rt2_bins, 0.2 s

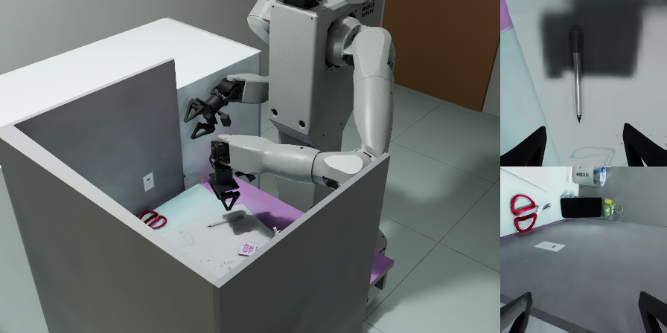R 362 -244 271, 93 2 -38, 37 4 93, 89. L 427 -21 103, 0 -1 -100, 39 92 -1, 63. Camera 1501 1095 1305, -60 -56 -56, -68 73 0

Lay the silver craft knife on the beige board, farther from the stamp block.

0 128 128 128 128 128 128 3 132 132 134 128 130 129 56
